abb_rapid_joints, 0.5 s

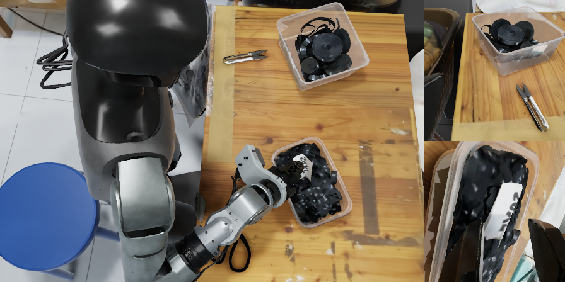R joints -4 -29 12 -33 -65 -4 51, 264 -102 68, 68 37 -63, 55 30 78, 28. L joints 11 17 78 -42 -23 49 -82, 158 281 182, 91 -33 -24, -34 -94 1, 82. Camera 71 -239 853, 6 28 -96, 98 -20 0
T_ROB_R: MoveAbsJ [-4.4,-28.6,12.1,-32.8,-64.7,-3.9,50.7], vmax, fine, tool0;
T_ROB_R: g_MoveTo 28.5;
T_ROB_L: MoveAbsJ [10.5,16.5,78.4,-42.3,-22.9,49.2,-81.8], vmax, fine, tool0;
T_ROB_L: g_MoveTo 81.8;

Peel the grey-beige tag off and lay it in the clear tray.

T_ROB_R: MoveAbsJ [10.4,-35.7,1.3,-48.4,-55.7,-5.2,51.6], vmax, fine, tool0;
T_ROB_R: g_MoveTo 29.9;
